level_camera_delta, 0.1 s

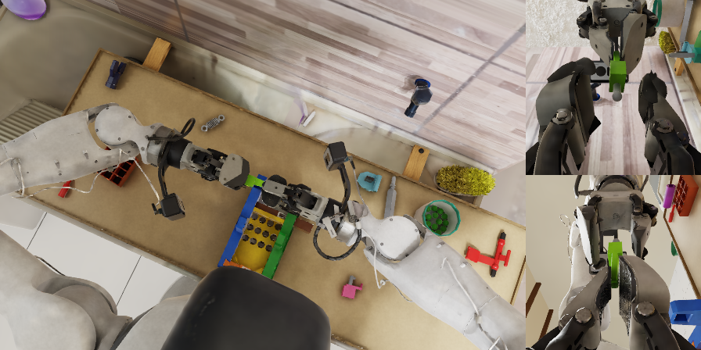R 7 863 163, -91 -1 42, -1 100 0, 5. L -38 863 178, 93 0 -37, -1 100 -1, 31. Camera 1060, 0 98 21, 100 0 0

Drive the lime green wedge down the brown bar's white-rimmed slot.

R500500500500500500495 L504500498500500500499
